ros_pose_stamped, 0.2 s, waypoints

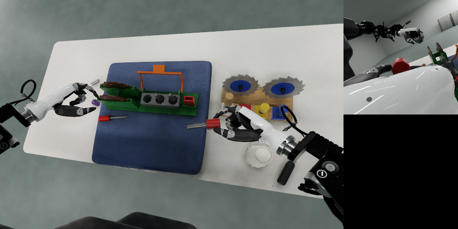R 336 -125 225, -7 98 19, 89 15 -43, 25, tips -36 122 221, -31 164 205, -40 120 159, -60 125 150, -80 130 142. L 369 235 219, 3 -90 -43, 100 2 3, 31, tips 36 122 223, 31 169 208, 41 123 159, 61 128 151, 82 135 145. Camera 228 -136 745, 22 23 -95, 14 -97 -20
right_pose: {position: {x: 0.3357, y: -0.1249, z: 0.2249}, orientation: {x: -0.527, y: -0.359, z: -0.385, w: 0.667}}
right_gripper: {position: 0.0253}
right_thumb: {thumb_x: -0.0364, thumb_y: 0.1216, thumb_z: 0.2213}
right_index: {index_x: -0.0307, index_y: 0.1640, index_z: 0.2046}
right_middle: {middle_x: -0.0395, middle_y: 0.1199, middle_z: 0.1586}
right_ring: {ring_x: -0.0601, ring_y: 0.1249, ring_z: 0.1500}
right_little: {little_x: -0.0802, little_y: 0.1299, little_z: 0.1420}
left_pose: {position: {x: 0.3689, y: 0.2346, z: 0.2193}, orientation: {x: 0.598, y: 0.596, z: -0.365, w: 0.391}}
left_gripper: {position: 0.0306}
left_thumb: {thumb_x: 0.0362, thumb_y: 0.1218, thumb_z: 0.2232}
left_index: {index_x: 0.0314, index_y: 0.1688, index_z: 0.2077}
left_middle: {middle_x: 0.0410, middle_y: 0.1228, middle_z: 0.1593}
left_ring: {ring_x: 0.0614, ring_y: 0.1279, ring_z: 0.1512}
left_little: {little_x: 0.0818, little_y: 0.1347, little_z: 0.1448}

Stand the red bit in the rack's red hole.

right_pose: {position: {x: 0.3424, y: -0.1387, z: 0.2221}, orientation: {x: -0.531, y: -0.402, z: -0.378, w: 0.643}}
right_gripper: {position: 0.0000}
left_pose: {position: {x: 0.3667, y: 0.2477, z: 0.2104}, orientation: {x: 0.593, y: 0.609, z: -0.357, w: 0.388}}
left_gripper: {position: 0.0383}
left_thumb: {thumb_x: 0.0362, thumb_y: 0.1219, thumb_z: 0.2232}
left_index: {index_x: 0.0315, index_y: 0.1687, index_z: 0.2077}
